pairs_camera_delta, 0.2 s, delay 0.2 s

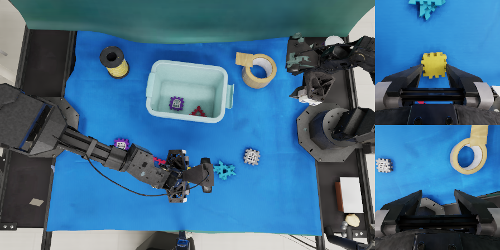R 303 -115 676, -23 16 96, 20 -96 21, 60. L -6 162 772, 31 19 93, 2 98 -21, 45. Camera 819, 2 -21 -98

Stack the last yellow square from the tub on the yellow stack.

R: position x=+0 y=+0 z=+0 grip=+1 | L: position x=+1 y=+0 z=-2 grip=+15
